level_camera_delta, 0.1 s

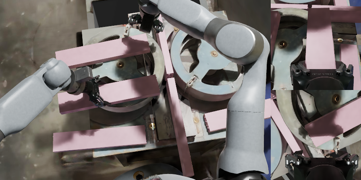R 38 1057 625, -8 98 19, -96 -12 25, 101. L -109 1090 345, 51 86 7, 19 -4 -98, 83. Camera 1255, 0 95 32, 100 0 0

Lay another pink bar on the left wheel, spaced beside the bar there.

R528508504508484493501 L509492522502499499459
